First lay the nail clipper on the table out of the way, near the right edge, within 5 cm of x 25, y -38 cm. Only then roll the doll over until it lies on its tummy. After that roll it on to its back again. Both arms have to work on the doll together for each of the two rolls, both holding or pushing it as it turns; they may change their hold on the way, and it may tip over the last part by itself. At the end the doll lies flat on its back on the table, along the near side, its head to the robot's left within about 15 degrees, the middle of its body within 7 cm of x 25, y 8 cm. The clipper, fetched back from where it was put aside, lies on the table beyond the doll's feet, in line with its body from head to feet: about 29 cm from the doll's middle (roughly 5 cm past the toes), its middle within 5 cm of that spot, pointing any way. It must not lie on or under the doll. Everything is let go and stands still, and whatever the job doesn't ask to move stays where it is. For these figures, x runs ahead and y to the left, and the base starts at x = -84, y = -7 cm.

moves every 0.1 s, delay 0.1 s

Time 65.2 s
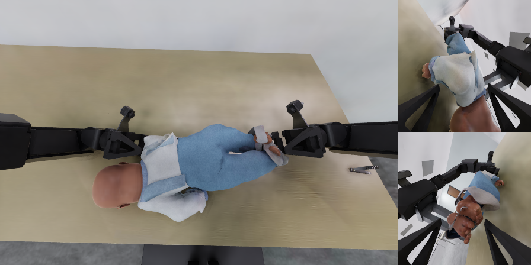C559 R547582287405489470477588542081e629534277 L471591291595488470476412459093e393542283

R492499503500500500493 L506498500
R491499503 L506498498
R492497501 L505496498
R495497500 L504496498
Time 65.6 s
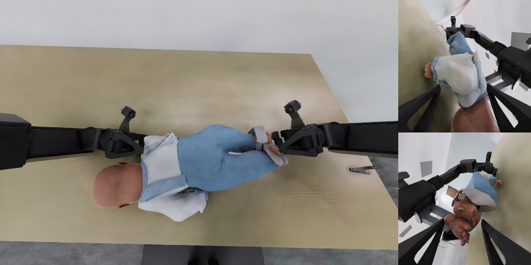C559 R546583288405491471479588542071e628534277 L472592292595490471478412458090e393542283

R497497500500499501460 L503497498500501499460
R497497500500499501460 L503497498500501499460
R496498501501499501460 L503497498500501499469
R496499501501499500460 L503499499500500499486
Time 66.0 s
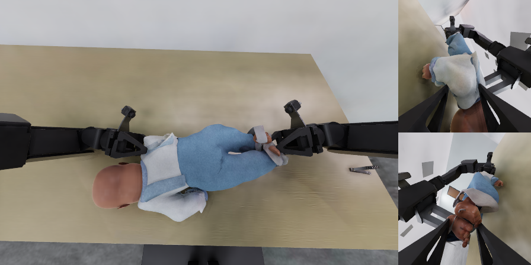C559 R546582287405489471477588541050e628534277 L472591292595489470477412458058e393542283

R496499501501499500460 L503499499500500499486
R496499501500500500460 L503499498500501500487
R496500501 L502499499
R496499501 L503499499
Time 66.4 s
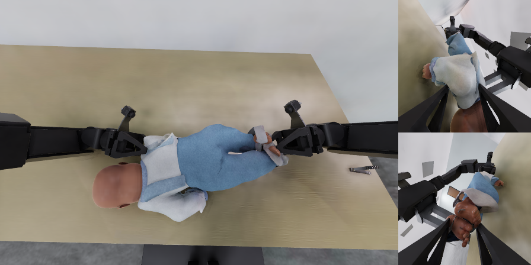C559 R546582287405489471477588541049e629534277 L472591292595489470477412458058e392542282

R496499501 L503499499
R496500501 L503499499
R497500502 L503499499
R497500502 L503499499
R496500501 L503499499
R496499501 L503499499
R496499501 L503499499
R496500501 L503499499
R497500501 L503499499
R497500501 L503499499
R496499501 L503499499
R496499501 L503499499
R497495495507499500490 L504493493506500499490
R497490490513499500490 L504488488512500499490
R497487486515499500490 L506485484513498499490
R497486484516499501490 L506485480514498499490
R497484483518499502490 L508482476516499499489
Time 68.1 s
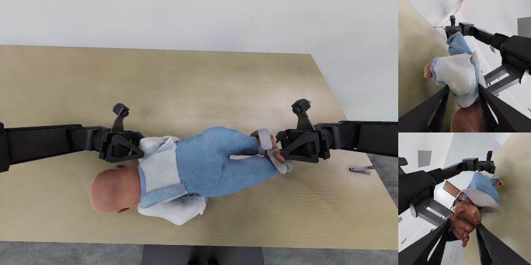C559 R546578282405495468477580556049e633533270 L471587288595496470479422442054e385540274

R496482483519499503490 L510481472516500499492
R496484489520499504490 L510481476517501500492
R496485495520499505490 L510481481517501501493
R496486502520499506490 L511481487517501501490
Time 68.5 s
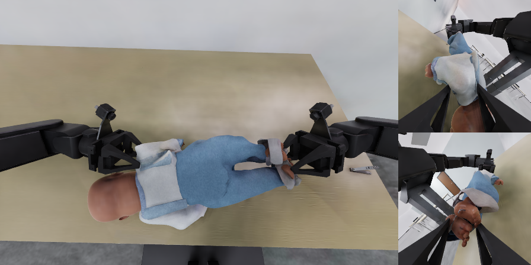C559 R547575275406503466475562575049e639532260 L471581281596507472482440422051e377536262

R496486503520499506490 L512481489517501501504
R497488504520499507490e503514484 L513481491517501502500
R498489504519499508490e502517483 L514480490517502502500
R498492505519499509490 L514480491518503501500
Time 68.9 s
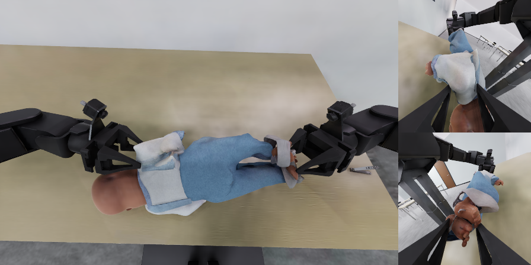C559 R549574276407509466472538588049e641534253 L473576281595522478488461409049e373531256

R497493506520499509490 L514480492518503501500
R496494507520500508490 L514483494519503502500
R496494506520500508490 L514487494519504502500
R495494505521499509490 L513491493519503501500
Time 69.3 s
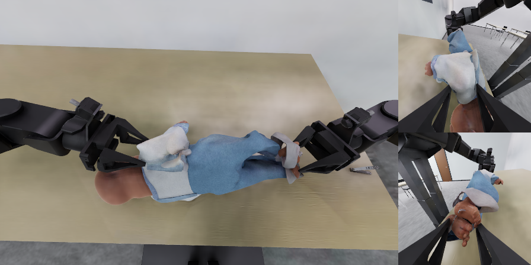C559 R553576278406514468469512594048e642541246 L477571281594532484488486402048e372528254

R494495504521499508490e498515488 L512494492519503501500
R493496500521499508490e500508489 L511500490518503502500
R494498496521498507490 L512506488517503501500
R494499492521497507490 L511512485516502502500
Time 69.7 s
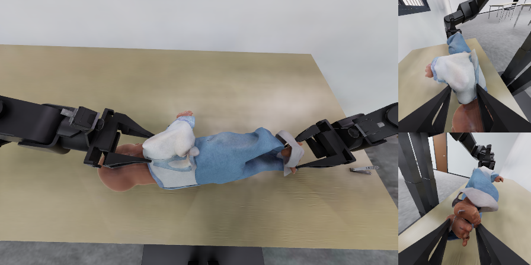C559 R556580281405519474470484594047e642545240 L480568282593537494486518403048e371527252

R492500490521497507490 L509516483515502503500
R491500486520496507490 L507521483514501503500
R490502483519495506490 L506525483513500503500
R489503483519495506490 L504529485513499504500
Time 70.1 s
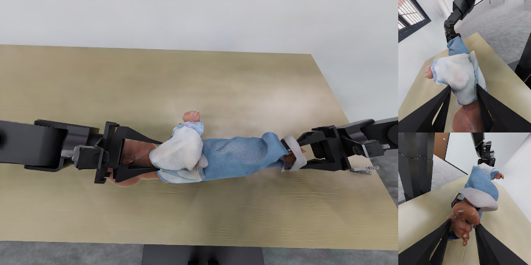C559 R559585282405525481472456585043e643544233 L484570278592538503484546413047e371529250

R489504482518495506460 L504527486512500503500
R491504484518496505462 L508518483513502500500
R494504487519497505463 L511513482515503499500
R495504489519497505464 L513510482514503498500
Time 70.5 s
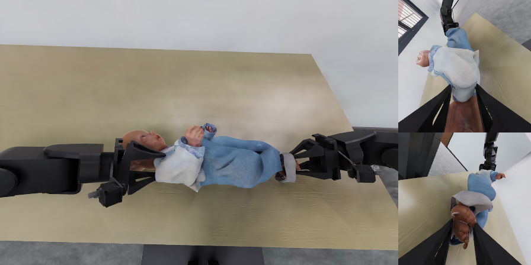C559 R558592279405528487471433569037e643544228 L482582278588544517481566428046e371533248

R496503493518497504464 L515508482514503497500
R496503497519498504490 L515507484516503496500
R495504498519498505490 L515508486515503496500
R494505499518499505490 L513509489514502496500
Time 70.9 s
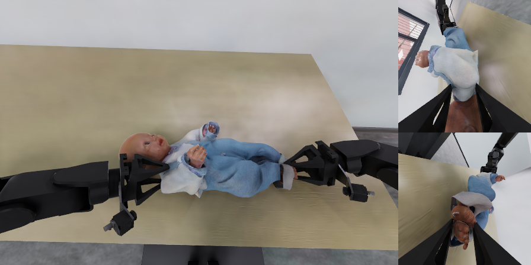C559 R560597278405530492470417547037e643545224 L484589274588541526477583448046e372539246

R493504500517499505490 L512509492514502496500
R492502500516499505490 L511508493512501497500
R492500501515499505490 L511506495511501497500
R492498501513498505490 L510504495510501496500
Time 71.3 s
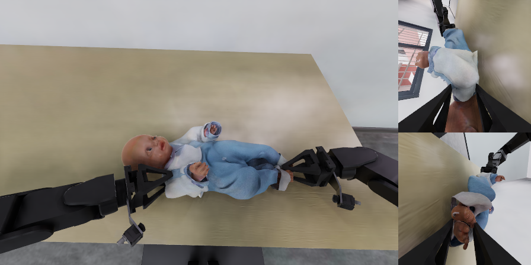C559 R561602279405531499470408527037e641549220 L485594273588535532475592469046e374545244

R491497501511498504490 L509503496508501496500
R491495499508499504490 L509501496505501497500
R490496498507499504490e494513492 L509501497505500497500
R490498499508498504490e493515492 L509502496506500497500
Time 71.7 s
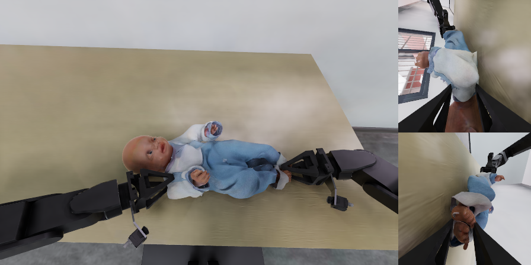C559 R561604280405530502471406515037e640552218 L485597273588531535475595480045e375548244

R490497499508498504490 L509502496505501497500
R491495497504499503522 L509499496502501496540
R491492496501499503522 L508497497500500496540
R491492496501498503520 L506499496499500498526
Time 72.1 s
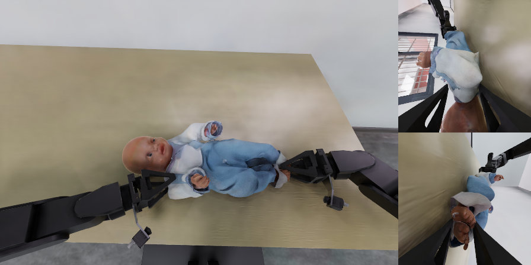C559 R561604281404529504472404507046e639555217 L486598273589526537477596487069e375550243

R494495497 L504501496499500499507
R496497498 L503501496
R496497498 L503501496
R496497498 L503501497
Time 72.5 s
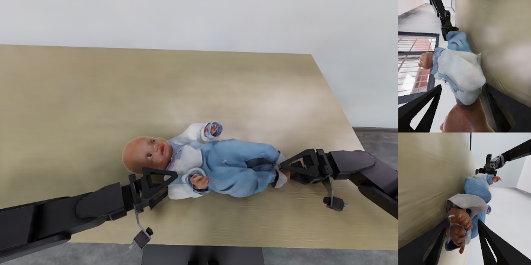C559 R560603281404527503473404506057e638555217 L487597272589525537478597487085e376551243

R496498498 L502501498
R496498498
R497498498
R498498499
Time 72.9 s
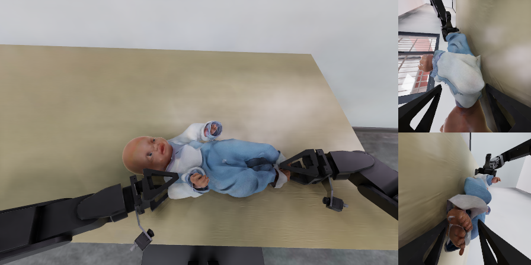C559 R560603280404527503473404506057e638556217 L488598272590525537478597486085e376552243

R499498500
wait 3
R514499500 L495498498
R529498500 L490496496
R542498503496504497500 L486497495
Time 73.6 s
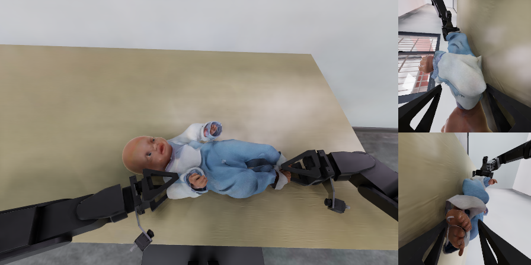C559 R560601278403523501477403505058e639554216 L488597272590524537480597486085e376551243

R548496507493507494500 L483497495
R537498504494505493500 L487497496
R532496501490506493500 L488496495
R533489502485509494500 L486495494
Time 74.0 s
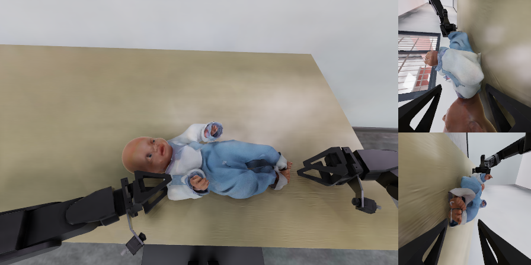C559 R573597279403525505476404515058e644542216 L484596270590524538480597486085e374547241

R536486500484509491500 L483495493
R533482501485508492500 L482495493
R531484498484507493495 L483493492
R532485499484507492495 L482493492
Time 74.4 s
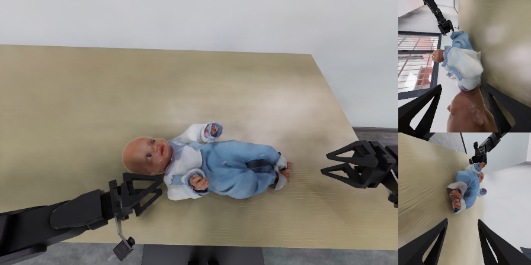C559 R585590280406532514476412541057e647519223 L479593269590523538480597487085e371542240

R531487497483506491495 L482491491
R535492492480503488500 L482490492
R531490497483508494500 L482488491
R531491499484508493500 L482486491
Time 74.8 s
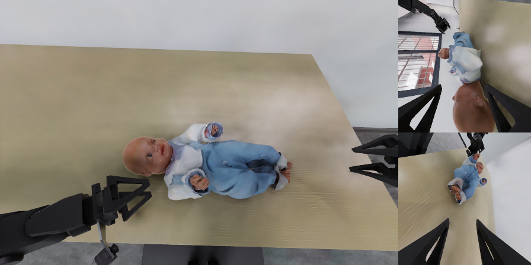C559 R596583280410541516478426564052e642491248 L473590266590523538480597487085e369533238

R532496503486508492500 L482484491
R534500504486508492500 L482485491
R536508505486509492500 L483484492
R539514505486508491500 L483484492
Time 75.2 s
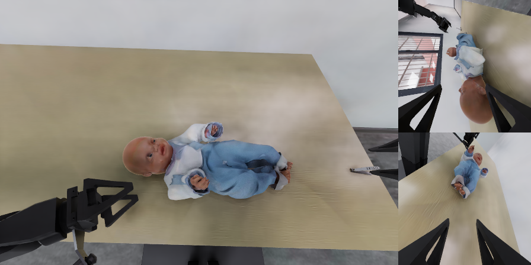C559 R605582278415549517485445582052e638484254 L467584264590523537480597488085e367523237

R539517504485508492500 L483484492
R538518505486508492500 L483484492
R539518507486508491495 L483484492
R539518508486509492495 L483484492
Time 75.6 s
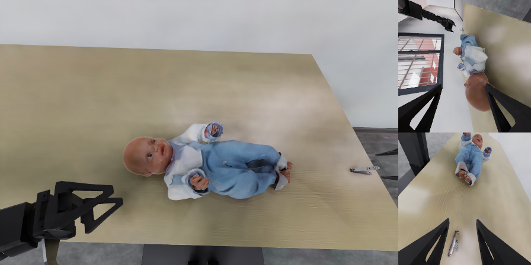C559 R617589277420558515494468594051e637485258 L461577261590523537480597488085e367512236

R528510508493504493500 L489491495
R526509507494503494500 L490493496
R525510506491505494500 L490490495
R528512506492505493500 L487491495
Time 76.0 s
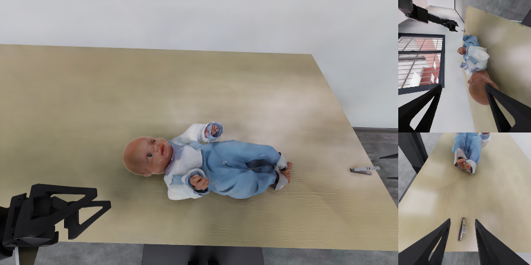C559 R625594277424563512502483599047e636489261 L458573259590523537480597488085e367504236

R519505508497502495500 L491495497
R517504508498501495500 L493495498
R516504507496502496500 L493494498
R518505506496501496500 L492495497
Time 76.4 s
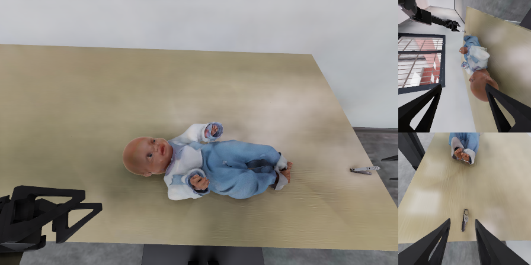C559 R630597277426567511507492599047e636492264 L455570258590523536480597488085e368500236

R517504507497501496500 L493496498
R515503507497501495500 L494496498
R514502507497501496500 L493496498
R514502507498501496500 L493496498
